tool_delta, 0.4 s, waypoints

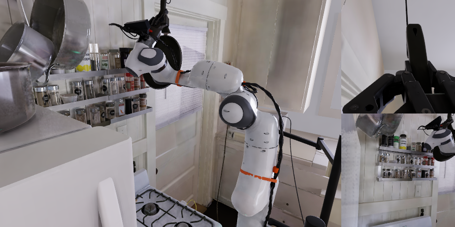R -33 -179 1103, 40 -77 49, 77 -1 -64, 26. Camera 837, 0 28 96, 100 0 0

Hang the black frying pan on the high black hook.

R499495497502498501474
